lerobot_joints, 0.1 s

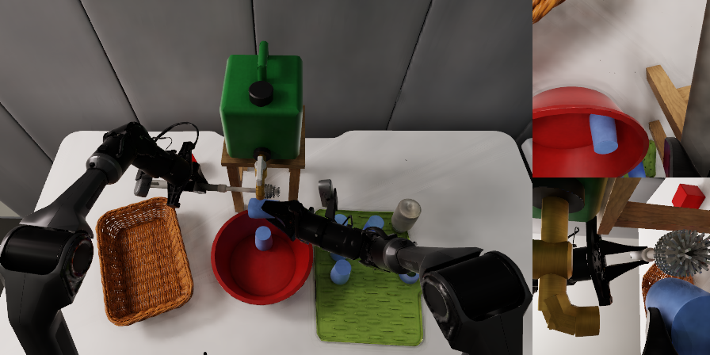R joints 20 112 -45 -53 -60 108, 359 0 192, 44 88 -19, -2 -20 -98, 38. L joints -5 112 -92 -27 63 -75, 430 161 163, 11 -43 -90, 98 -12 18, 14. Camera -6 -23 896, 54 4 -84, 5 -100 -2
{"right_j1.pos": 19.5, "right_j2.pos": 112.1, "right_j3.pos": -45.4, "right_j4.pos": -53.4, "right_j5.pos": -59.5, "right_j6.pos": 107.9, "right_grip.pos": 38, "left_j1.pos": -5.4, "left_j2.pos": 112.5, "left_j3.pos": -92.1, "left_j4.pos": -26.5, "left_j5.pos": 62.9, "left_j6.pos": -75.4, "left_grip.pos": 14}

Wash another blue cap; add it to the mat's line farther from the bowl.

{"right_j1.pos": 19.5, "right_j2.pos": 112.1, "right_j3.pos": -45.4, "right_j4.pos": -53.4, "right_j5.pos": -59.5, "right_j6.pos": 107.9, "right_grip.pos": 0, "left_j1.pos": -0.1, "left_j2.pos": 113.3, "left_j3.pos": -91.9, "left_j4.pos": -27.6, "left_j5.pos": 65.4, "left_j6.pos": -69.3, "left_grip.pos": 0}
